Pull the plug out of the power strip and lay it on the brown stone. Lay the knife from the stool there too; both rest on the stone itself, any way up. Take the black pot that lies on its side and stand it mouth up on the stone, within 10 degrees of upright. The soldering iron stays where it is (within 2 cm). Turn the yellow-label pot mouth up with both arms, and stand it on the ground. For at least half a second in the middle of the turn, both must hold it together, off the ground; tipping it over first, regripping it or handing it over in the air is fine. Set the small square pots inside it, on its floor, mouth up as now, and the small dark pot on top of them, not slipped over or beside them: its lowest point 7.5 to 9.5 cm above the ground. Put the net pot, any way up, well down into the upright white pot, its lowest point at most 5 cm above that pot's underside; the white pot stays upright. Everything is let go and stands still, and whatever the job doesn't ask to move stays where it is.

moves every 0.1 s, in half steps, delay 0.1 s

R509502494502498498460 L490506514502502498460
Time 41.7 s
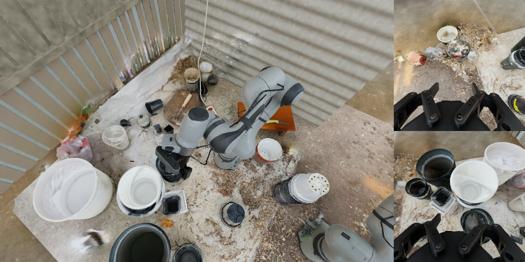C563 R469711304465588467432501573088e590665394 L600710158464587466435502576088e700665272

R520502486502494498460 L482512527501506496460
R538504473503488493460 L463526557503510493460
R551506465505486491470 L452534573505512493470
R568510456508482488480 L441540593504516489480
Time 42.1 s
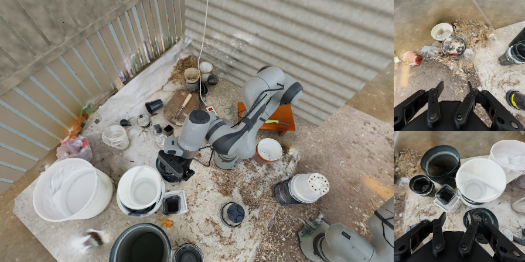C563 R474712301470589467428501569060e588665396 L595713165465589470439503579062e701665270

R574514449510480488490 L437542596504518489489
R578526446509476484500 L436546600506518487500
R574532447509476484500 L438546598506518489500
R571542451509474484500 L440546601506518489500
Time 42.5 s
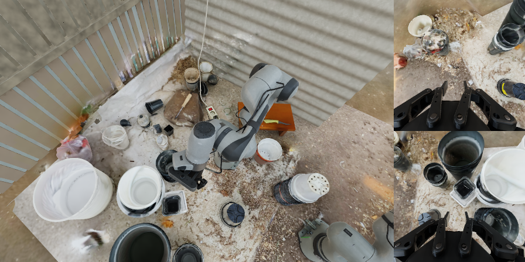C563 R490717291484594469418505556045e582663398 L582723186470593477451506587047e704662264

R569548452511474484500 L444548603506518489500
R564558457511474484500 L453552605506518487500
R559564455509474484500 L455552605506518487500
R552568461509474484500 L464554608506518487500
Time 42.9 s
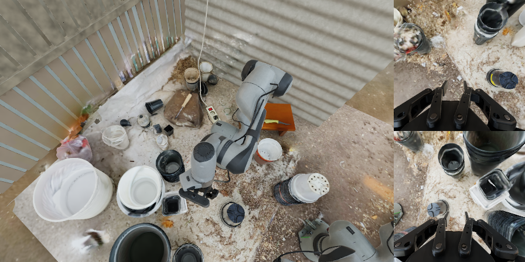C563 R505728281501597476409511540045e571655396 L572734208477596485465506593047e699655256

R549574463509474484500 L467556607506518487500
R543580466509476484500 L476560608506518487500
R541582467508476485500 L480560609508518488500
R536586474508476486500 L486562610508518488500
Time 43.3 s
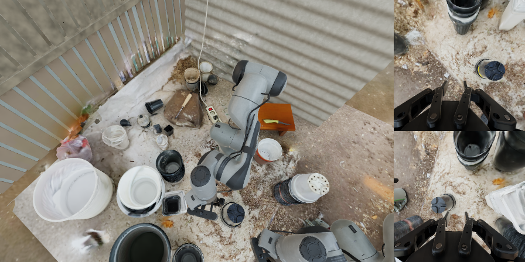C563 R515744275516598486405519523045e559646385 L566746231485599492479505598047e690647249

R530586475508478486500 L492562609506518489500
R525578480508480486500 L498562606504518487500
R521570478506482489500 L501560603506516489500
R515552483505486491500 L503552587507514491500
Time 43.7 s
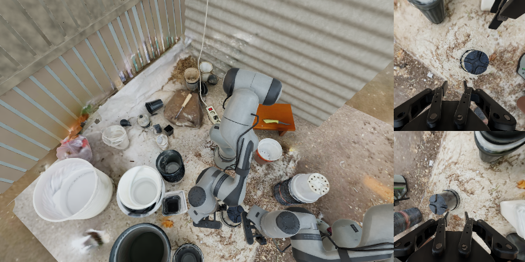C563 R522762271527596496404527509045e548640369 L566759253494600497494502600047e677641245

R514544487503490493500 L504544570505512493500
R509528490501494496500 L504528546501506496500
R505520493501494496500 L501518532501504496500
R503508495 L500506512
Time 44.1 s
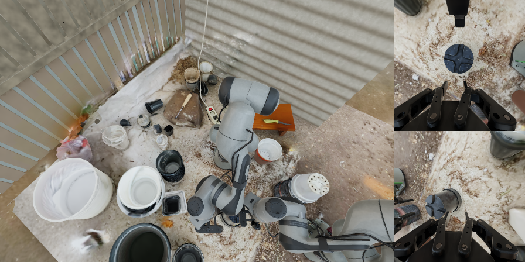C563 R524770269531595500405531503045e543638358 L567767266499600501501499600047e667639243

R499502496 L499502504
hold
hold
hold
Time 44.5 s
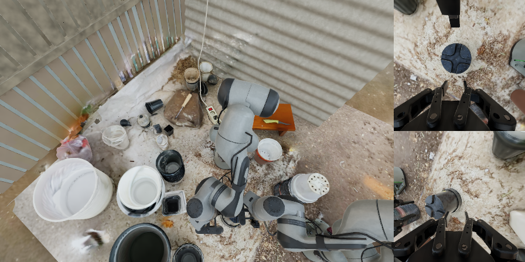C563 R524771268532595501405532502045e542638355 L567768268500600501502499600047e664639243

R503512495498496500500 L500514502498494502500
R503524491498492502500 L501530506498488502500
R502550489498490502500 L502570510498488502500
R502566489498488502500 L499596508498490502500
R501580492498492500500 L497600505
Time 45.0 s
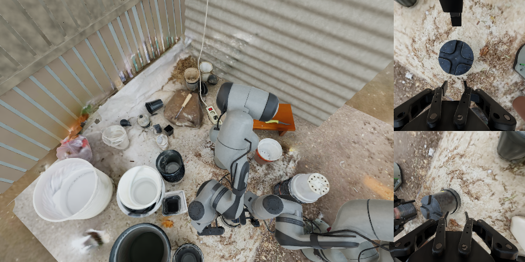C563 R525778267531595502405531496045e541638349 L568777269498600500495500600047e658639242

R501584494 L494586503
R499574496 L494556501
R499560496 L496540503
R501536494 L498520500
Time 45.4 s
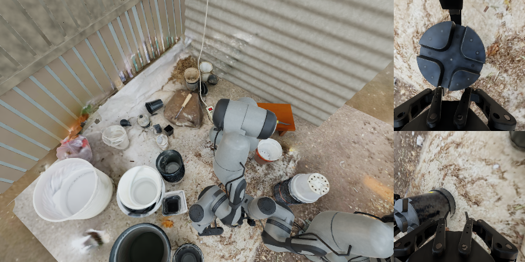C563 R525794267531595502405531493045e537641334 L568793269498600500493500600047e637640235

R499524496 L498514500
R500510498 L498508502
R500504498 L498504502
hold
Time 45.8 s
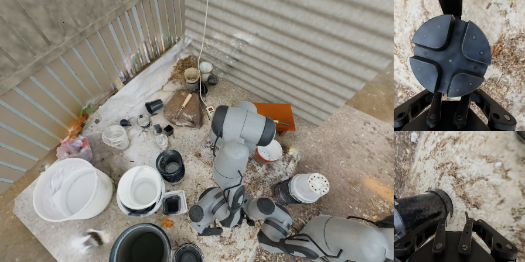C563 R525798267531595502405531493045e536642329 L567795269498600499493501600047e632641232

hold
hold
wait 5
R506500501 L496500501
R513500502 L490500500
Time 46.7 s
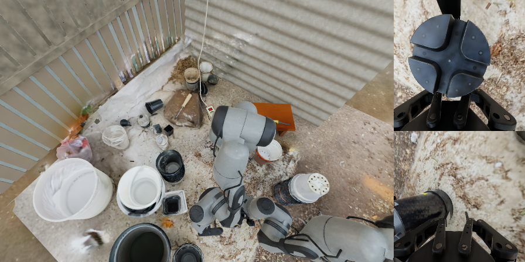C563 R525798266531595502405531493045e536642329 L567795269498600499493500600047e632641232

R514500502 L487500498
R513500502 L489500498
R511498502 L492498499
R515498504 L488498500
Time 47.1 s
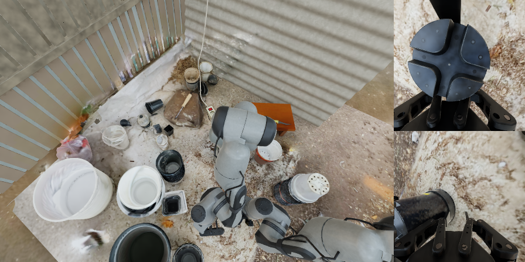C563 R527798266530595502405530493045e537642329 L566796269498600499493500600047e631642231

R517498503 L486498500
R521498503 L484496499
R521496503 L484494499
R519494503 L484492499
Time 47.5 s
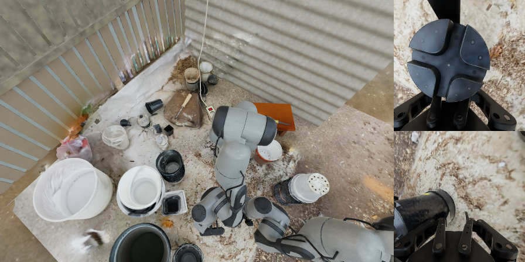C563 R527798266530595501405530493045e537642329 L566796269499600499493501600047e630642231

R519480505502504498500 L482478499502502502500
R517468507504504497500 L481464497502504502500
R518450509503504495500 L481446495501506504500
R520442511503506493500 L481438497501508504500
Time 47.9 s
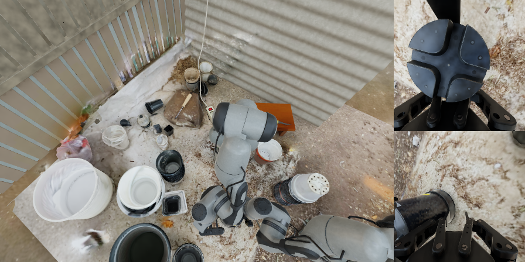C563 R526795266529596500404529496044e538641334 L565792268499600499495501600047e635641233

R516426511501508492500 L479424495501510506500
R515416514503510491500 L477412498503512506500
R517418515503510491500 L479414497503512506500
R516430513503508493500 L479426497503512506500
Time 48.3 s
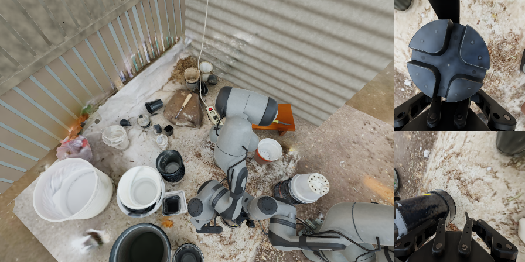C563 R525780268532595498405532503044e540638348 L564778267498600498502502600047e653638242

R518456509503506493500 L480454499503508506500
R517472507503502493500 L480468501503504506500
R521488505 L484484503
R521494503 L484490503
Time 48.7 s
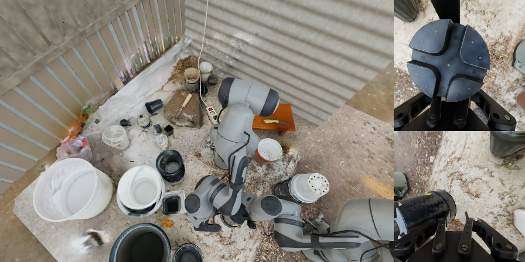C563 R524772269534594496406534507044e543638357 L563770266497600499506501600047e662639244

R521496505 L485492505
R521496505 L485492505
R521496505 L485492505
R521496505 L484492503
R521496505 L484492503
R521496505 L484492503
R521496505 L485492505
R521496505 L485492505
R521496505 L484492503
R521496503 L484492503
R521496503 L484492503
R519486505501502496500 L482482503503502506500
R517476505 L480472501503504506500
R516448509501506492500 L478446500501510508500
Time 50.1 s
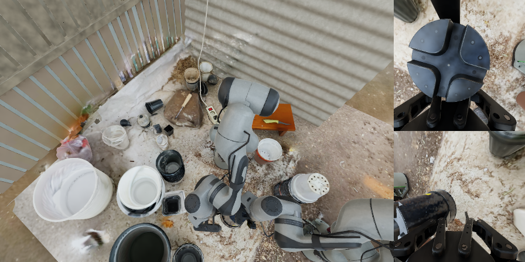C563 R524771269534594496406535507044e543638358 L563769266497600499507501600047e663639244

R514430512500510490500 L475428498502512510500
R508400513500516486500 L469402497505516515500
R507386515500518486500 L464390494505522517500
R503378516499520482500 L458384493506524521500
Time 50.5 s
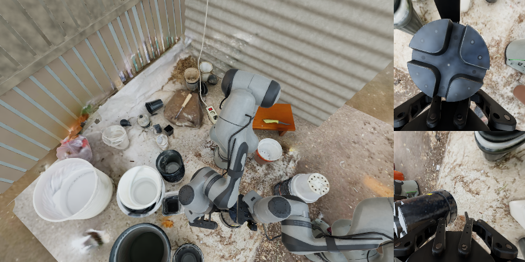C563 R522755270539592491410540516044e548640370 L560754264491600500517502599047e673641245

R503378516499522480500 L456386493508526525500
R498380514496524476500 L448392493511528531500
R498380513492524475500 L446396491514528532500
R496388511489526473500 L438406494516530536500
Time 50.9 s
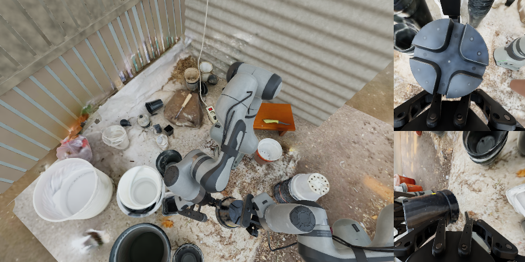C563 R518729273547586479420552531044e553643381 L552732260475596508535502594047e685643243

R496396511489526471500 L435414497521530539500
R495412505489524473500 L435428499523528539500
R496422503490522475500 L437436501525528538500
R494438501488520478500 L440448502524526534500
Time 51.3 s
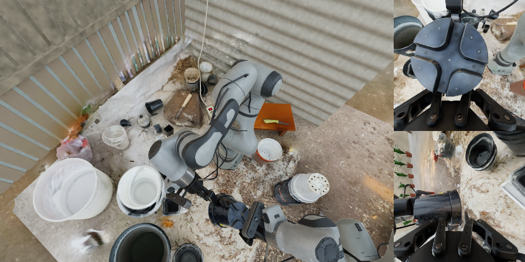C563 R513707275555574461438568540045e556646388 L541716258455585527554501584047e687643235

R494446501486518480500 L440456506526524532500
R494460501489516484500 L447464509523520529500
R494464499491516485500 L451466508523518527500
R493470497489514486500 L453470508522516525500
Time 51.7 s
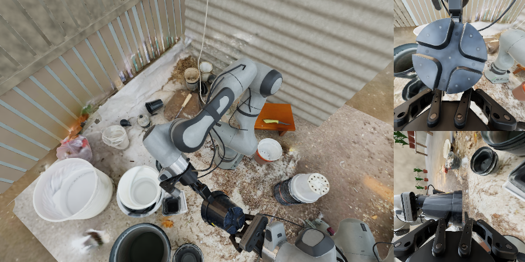C563 R509696275557562446453578541045e558648391 L530710257445569547566501575047e681640224

R491472497489514486500 L453470508524518524500
R491476495489514486500 L453474508524518524500
R491476495488514488500 L453476510526518524500
R486478492485516486500 L449478511531518525500
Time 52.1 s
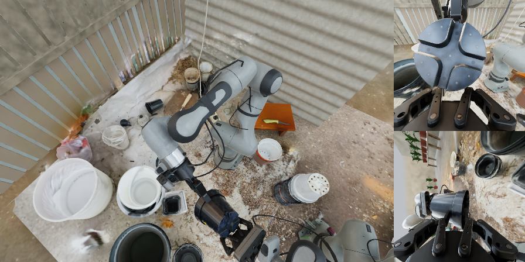C563 R506688274556551435466586538045e560650393 L522707257443551564575500567047e671639217

R485478492483518485500 L445480511533520527500
R482480489484518487500 L443482510533520527500
R484482487484518487500 L443484512535518525500
R484484487484516489500 L447486511534516523500
